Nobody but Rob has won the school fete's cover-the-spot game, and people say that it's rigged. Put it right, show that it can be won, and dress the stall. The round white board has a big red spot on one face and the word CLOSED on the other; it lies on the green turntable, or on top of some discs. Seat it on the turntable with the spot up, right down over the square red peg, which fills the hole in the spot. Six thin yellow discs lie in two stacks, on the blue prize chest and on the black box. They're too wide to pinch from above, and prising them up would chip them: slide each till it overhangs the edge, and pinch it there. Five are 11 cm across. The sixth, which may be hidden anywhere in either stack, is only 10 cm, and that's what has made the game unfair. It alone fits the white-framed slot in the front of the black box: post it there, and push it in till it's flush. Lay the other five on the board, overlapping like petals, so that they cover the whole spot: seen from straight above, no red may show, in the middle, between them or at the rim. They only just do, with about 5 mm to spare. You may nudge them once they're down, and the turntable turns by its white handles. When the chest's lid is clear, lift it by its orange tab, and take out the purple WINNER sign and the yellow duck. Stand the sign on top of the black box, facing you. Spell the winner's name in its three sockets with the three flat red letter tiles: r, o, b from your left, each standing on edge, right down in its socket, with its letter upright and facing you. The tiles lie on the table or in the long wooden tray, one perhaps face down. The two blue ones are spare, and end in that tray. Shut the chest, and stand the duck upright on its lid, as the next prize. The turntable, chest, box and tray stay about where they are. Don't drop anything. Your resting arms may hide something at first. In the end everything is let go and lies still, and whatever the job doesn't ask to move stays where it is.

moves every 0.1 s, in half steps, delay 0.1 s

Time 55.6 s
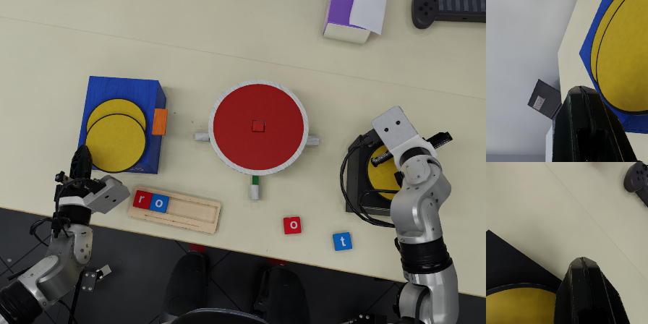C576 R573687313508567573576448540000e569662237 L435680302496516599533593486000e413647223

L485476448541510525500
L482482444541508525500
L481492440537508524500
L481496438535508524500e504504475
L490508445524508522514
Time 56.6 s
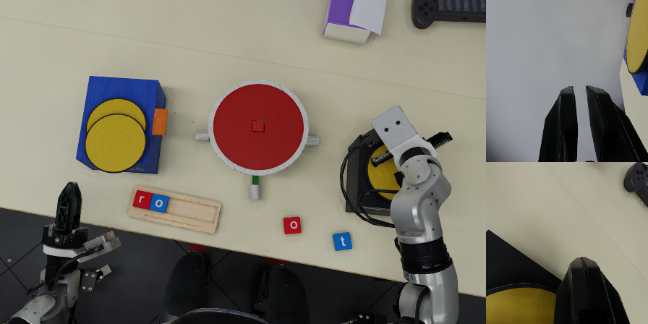C576 R573687313508567573576448540000e569662237 L434676286513476596503597524011e414650213

L518544489478500502509
L519542491480500502509
L519542491480502502505
L516538489480500502500
L512534490482500501500
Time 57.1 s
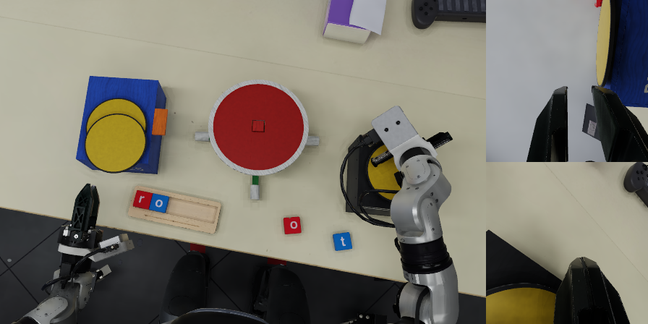C576 R573687313508567573576448540000e569662237 L438683286515487598501599513019e414652214

L512530490486500499500
L512530490486500499500
L512530490486500499500
L512528490486500501500
L508524488488500500500
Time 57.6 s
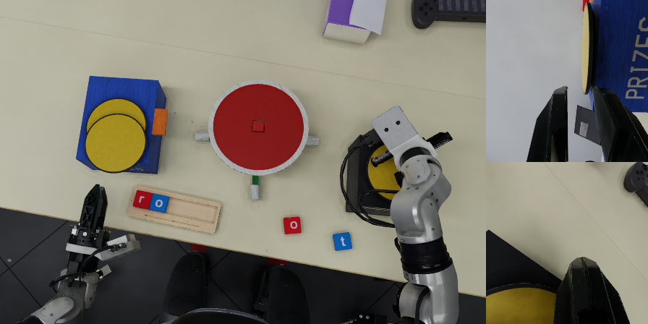C576 R573687313508567573576448540000e569662237 L441687286515494599500600506019e414653214

L504520487492500499500
L502516487493500497500
L502514487493500497500
L500514488494498499500
L500514490494498499500
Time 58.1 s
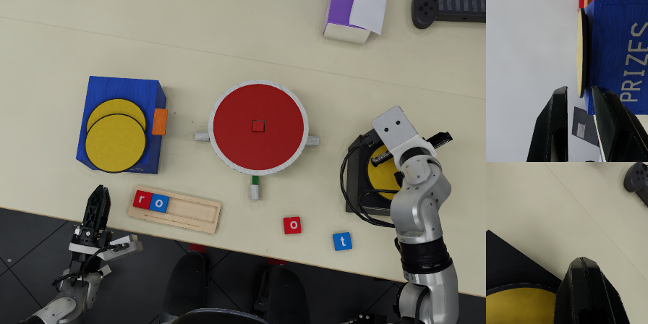C576 R573687313508567573576448540000e569662237 L441688286516496599500600504019e414654214

L501510492
L501506494
L501504496
hold
hold
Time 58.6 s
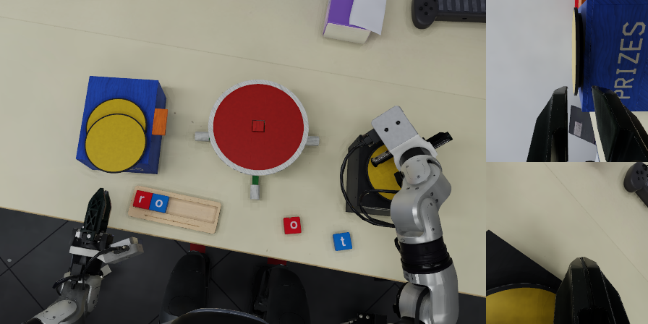C576 R573687313508567573576448540000e569662237 L441689284515498599500600502019e414654214

hold
hold
L503500518
L507500529
L506500535
L501506526
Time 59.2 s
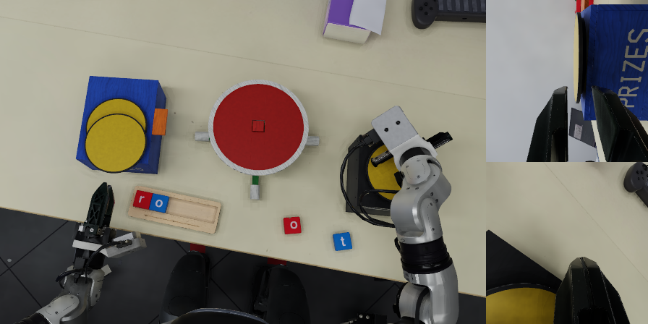C576 R573687313508567573576448540000e569662237 L443689288516497599501600503019e415655215

L500504522498500500495
L497504519498500500495
L499504516
L499504516
L499502518
